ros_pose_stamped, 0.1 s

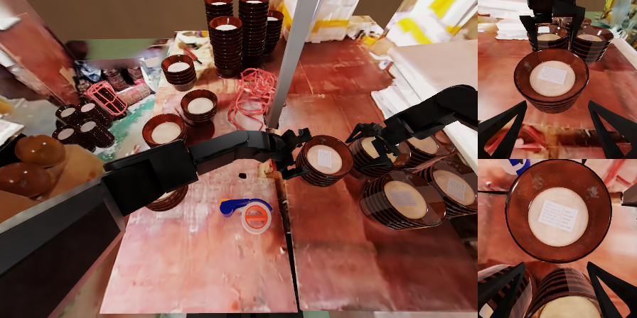R 497 -357 147, -4 45 -89, 100 7 -1, 99. L 479 -177 147, 3 -87 -49, -100 -4 0, 100. Base. Camera 217 28 599, 50 0 -87, 0 -100 0
right_pose: {position: {x: 0.4972, y: -0.3567, z: 0.1466}, orientation: {x: -0.663, y: -0.711, z: -0.157, w: 0.173}}
right_gripper: {position: 0.0993}
left_pose: {position: {x: 0.4790, y: -0.1774, z: 0.1472}, orientation: {x: 0.621, y: -0.598, z: 0.366, w: 0.351}}
left_gripper: {position: 0.0995}
base: {forward: 0.0000, left: 0.0000, turn_left: 0.000}

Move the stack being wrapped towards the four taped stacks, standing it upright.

right_pose: {position: {x: 0.4975, y: -0.3707, z: 0.1756}, orientation: {x: -0.665, y: -0.709, z: -0.157, w: 0.175}}
right_gripper: {position: 0.1000}
left_pose: {position: {x: 0.4808, y: -0.1633, z: 0.1764}, orientation: {x: 0.622, y: -0.597, z: 0.368, w: 0.350}}
left_gripper: {position: 0.1000}
